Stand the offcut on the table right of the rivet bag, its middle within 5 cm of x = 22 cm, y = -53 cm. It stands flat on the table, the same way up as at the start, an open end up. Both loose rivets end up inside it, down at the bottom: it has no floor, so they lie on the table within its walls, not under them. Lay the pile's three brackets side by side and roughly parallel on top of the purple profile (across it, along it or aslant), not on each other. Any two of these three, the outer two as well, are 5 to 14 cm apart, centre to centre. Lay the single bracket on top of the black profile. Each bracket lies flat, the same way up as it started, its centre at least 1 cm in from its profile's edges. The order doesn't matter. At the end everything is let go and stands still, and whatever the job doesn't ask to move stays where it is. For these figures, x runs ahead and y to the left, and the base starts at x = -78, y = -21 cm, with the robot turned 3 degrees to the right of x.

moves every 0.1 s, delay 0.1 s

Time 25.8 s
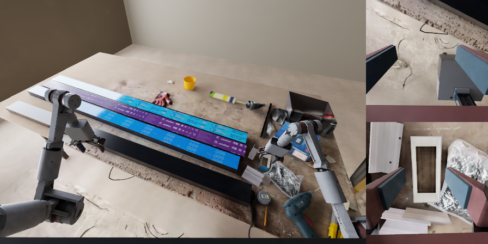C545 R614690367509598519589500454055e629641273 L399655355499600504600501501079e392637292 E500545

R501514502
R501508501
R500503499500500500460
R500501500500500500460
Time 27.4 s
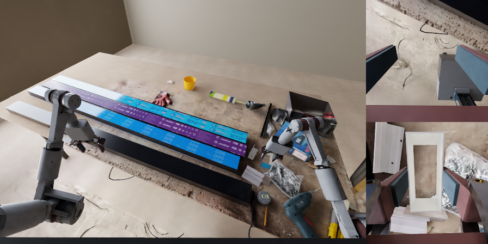C545 R615687367510598518589499454042e629640275 L399655355499600504600501501079e392637292 E500545

R500489501
R500495501
hold
hold
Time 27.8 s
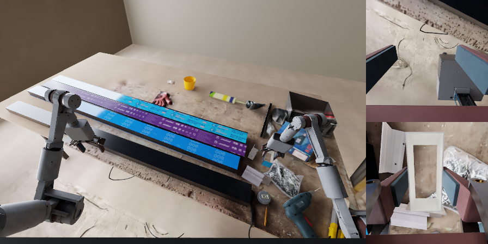C545 R615683367510598518589500454042e630639276 L399655355499600504600501501079e392637292 E500545

hold
R506500498
R511500496
R514500495
R514500494
R514500494500499500490
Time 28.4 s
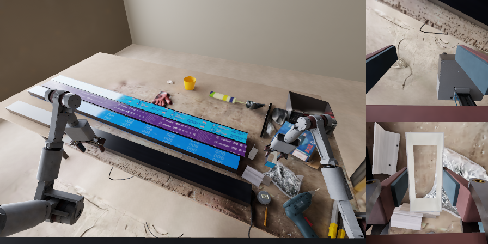C545 R619682366510598518589500454042e633639275 L399655355499600504600501501079e392637292 E500545

R514500495
R514500495
R508500496
R509500496
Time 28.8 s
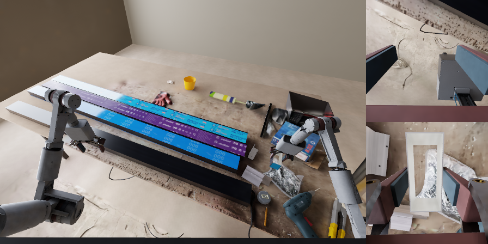C545 R624682363509598518589500455042e636639272 L399655355499600504600501501079e392637292 E500545

R512500496
R514500495499499500490
R513500495
R514500495
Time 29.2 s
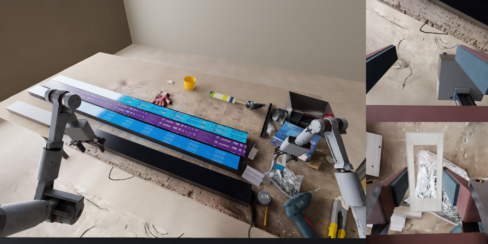C545 R629682362509598518590500456042e639638269 L399655355499600504600501501079e392637292 E500545

R514500494
R514500494
R509500497
R509501497500499500490
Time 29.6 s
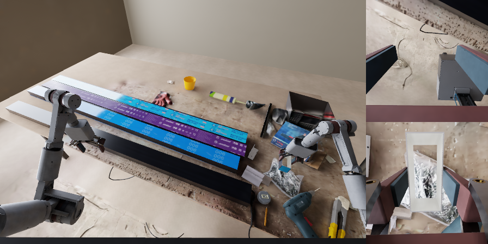C545 R634682360509598518590500456042e642637267 L399655355499600504600501501079e392637292 E500545

R511501495
R514500494
R514500494
R514500494
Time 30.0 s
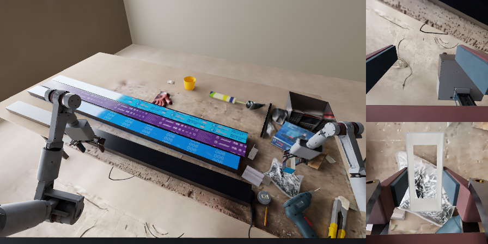C545 R639682358509598518590500457042e645637264 L399655355499600504600501501079e392637292 E500545

R514500494500499499490
R514500495
R508500497
R509500496
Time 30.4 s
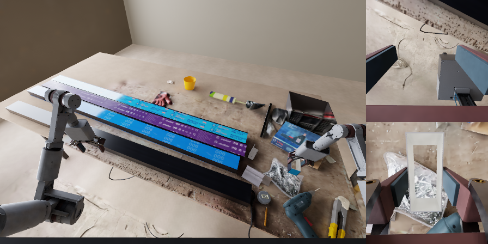C545 R644682356509598518591499458042e648636261 L399655355499600504600501501079e392637292 E500545

R511500495
R514500494
R514500495500499500490
R514500495
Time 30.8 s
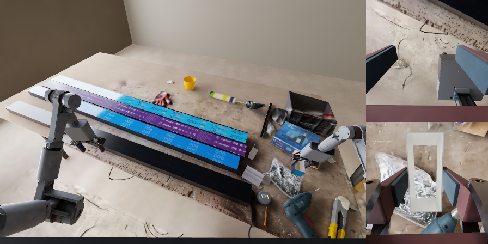C545 R648682354509598518591499458042e650635259 L399655355499600504600501501079e392637292 E500545

R514500494
R514500494
R509500496
R508500497500499500490
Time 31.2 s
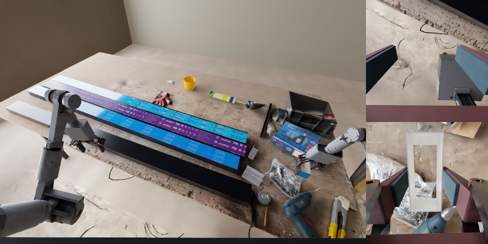C545 R653681352509598518591499459042e653633256 L399655355499600504600501501079e392637292 E500545

R511500496
R514500494
R514501494
R514500494
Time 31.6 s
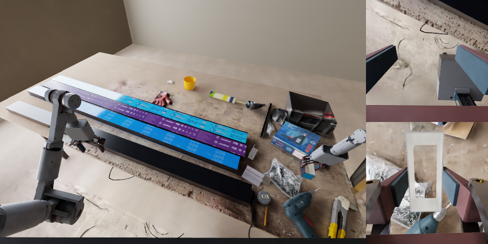C545 R658681350509598519591500460042e655632253 L399655355499600504600501501079e392637292 E500545

R514500494500499500490
R514500494
R509500496
R509500497
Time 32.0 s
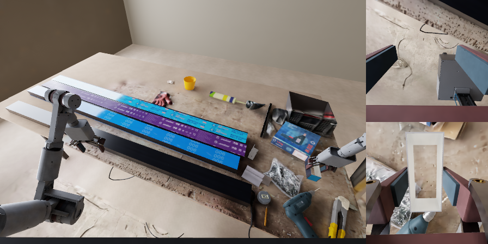C545 R663681348508598519592500460042e657631250 L399655355499600504600501501079e392637292 E500545

R511500496
R514500494
R514500494
R514500494500499500490
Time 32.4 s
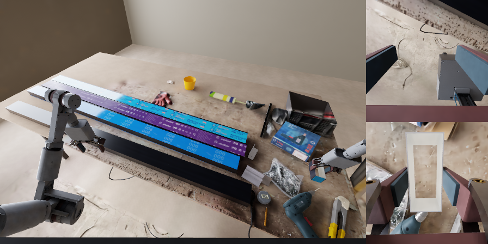C545 R668681346508598519592500460042e660629248 L399655355499600504600501501079e392637292 E500545

R514500494
R514500494
R508500497
R508502497
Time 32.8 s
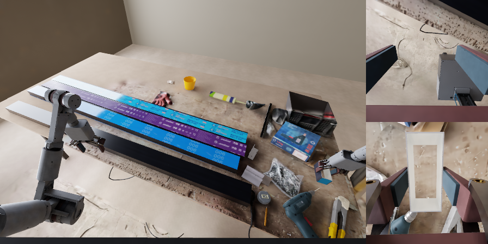C545 R673681344508598519592500461042e662628245 L399655355499600504600501501079e392637292 E500545

R511504496
R513505494
R513505494
R513505494
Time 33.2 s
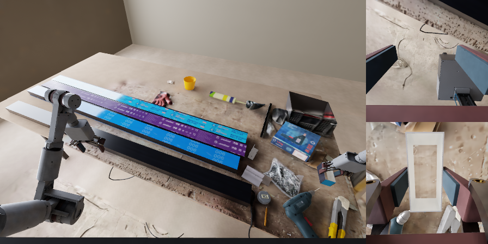C545 R677683342508598519592500461042e663627243 L399655355499600504600501501079e392637292 E500545

R511504495
R509507496
R509510496
R508512496
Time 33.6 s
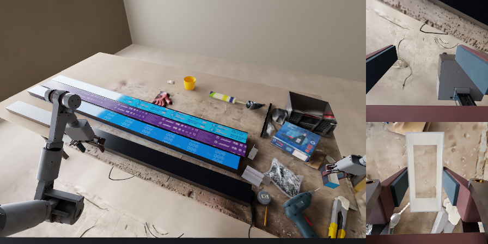C545 R682685341508598519592500461042e664626241 L399655355499600504600501501079e392637292 E500545

R508512496
R505507497
R502508498
R502512500
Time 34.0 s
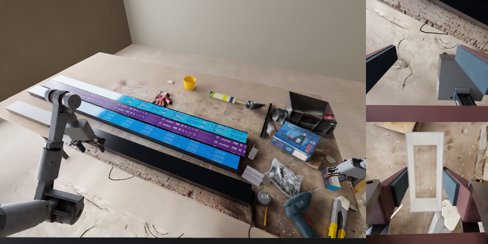C545 R684689339508598519592500461042e664626239 L399655355499600504600501501079e392637292 E500545

R502514499
R501509499
R500505499
R500504500
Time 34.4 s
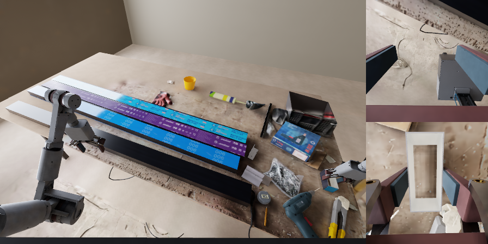C545 R685693339508598519592500461042e663627239 L399655355499600504600501501079e392637292 E500545

R500503500500499500514
R500501500500499500512
R500501499500500500511
hold
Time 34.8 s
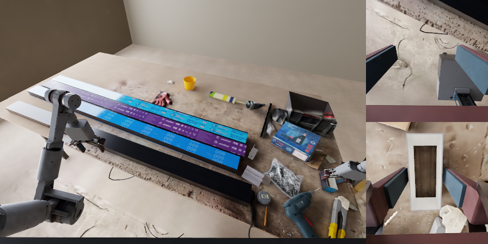C545 R685694339508598519592500462051e663627239 L399655355499600504600501501079e392637292 E500545

hold
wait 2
R500494500
R500488500
R500485501
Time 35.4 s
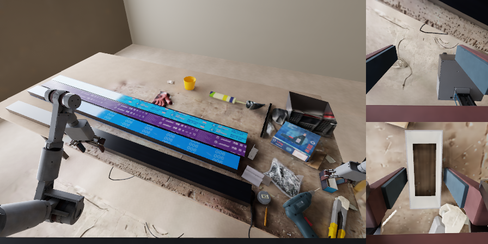C545 R685693338508598519592500462053e663627238 L399655355499600504600501501079e392637292 E500545

R501485501
R501489500
R501489500500500500471
R500487500500500500471
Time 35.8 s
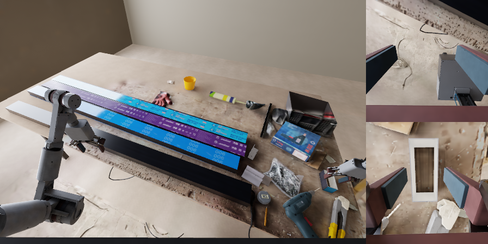C545 R685688338508598518592500462049e664626239 L399655355499600504600501501079e392637292 E500545

R500485501500500500479
R500485501
R501485501
R501489500
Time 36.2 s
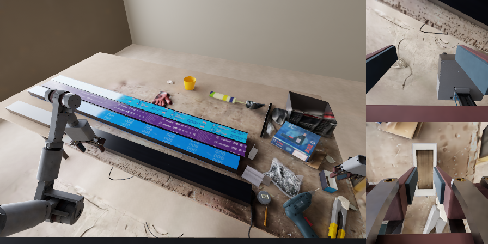C545 R685682339508598518592500462023e666624240 L399655355499600504600501501079e392637292 E500545

R501495500
hold
hold
hold
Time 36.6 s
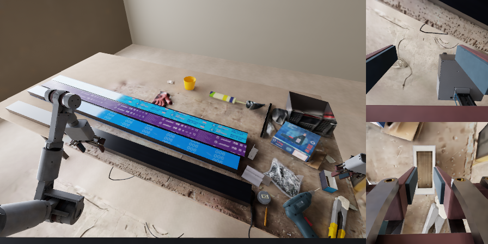C545 R685680339508598518592500462023e666623241 L399655355499600504600501501079e392637292 E500545

R492500504500497500500e499501502
R471502512500490500500e497503508
R444503521501479500500e494505514
R419504527501470501500e492507521
R401504526501464501500e490506528
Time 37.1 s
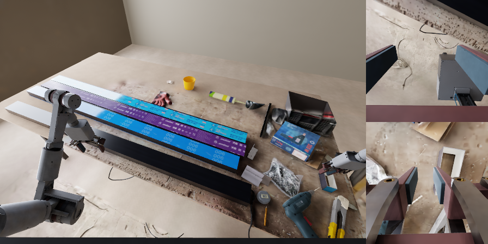C545 R669681345503598520599500483023e665625245 L399655355499600504600501501079e392637292 E500545

R391502519501459500500e490505531
R388501509501457500500e489503533
R394501499501458500500e489502534
R406501489500461499500e490499532
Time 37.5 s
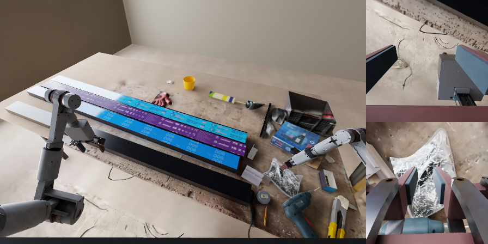C545 R623682351490598519591501542023e661626257 L399655355499600504600501501079e392637292 E500545

R424501484500467499500e492498528
R445501484500475499500e494497521
R469501489500485499500e497498513
R488500496500494500500e499499505
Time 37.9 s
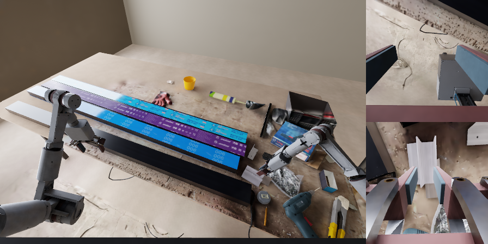C545 R595683345484598513564501577023e658626267 L398655355499600504600501501079e392637292 E500545

R498500500
hold
hold
hold
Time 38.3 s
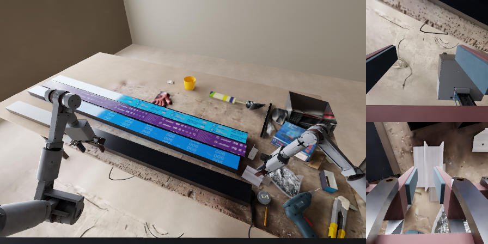C545 R593682344484598512562501579023e658626267 L399655355499600504600501501079e392637292 E500545

R499506500
R499512500
R498514500
R498514500
R498514501
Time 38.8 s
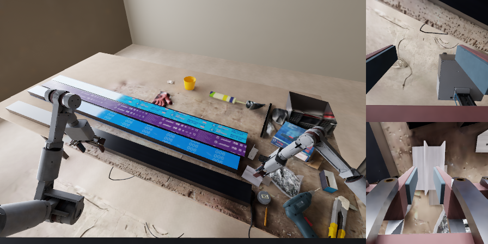C545 R592686345483598513562500579023e657627267 L399655355499600504600501501079e392637292 E500545

R498515501
R498515501
R497514501
R498508500
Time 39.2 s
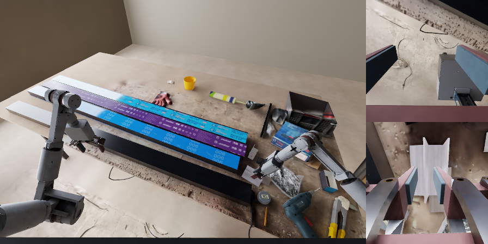C545 R592692345483598513562500579023e656628266 L399655355499600504600501501079e392637292 E500545

R501503501500500499486
R504500504500500499486
R502500503500500500481
R501500502500500500490
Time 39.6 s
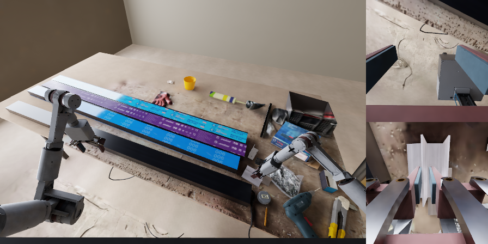C545 R592694346484598513562500579006e655629266 L399655355499600504600501501079e392637292 E500545

hold
hold
hold
hold
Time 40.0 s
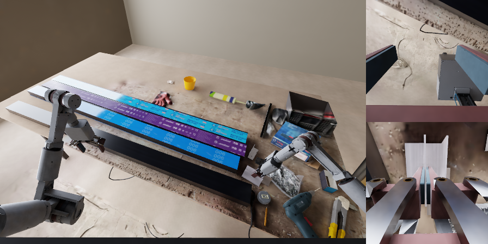C545 R592694346484598512562500579001e656628266 L399655355499600504600501501079e392637292 E500545

hold
R500494500
R500488500
R500486501
R500486501
R500487501
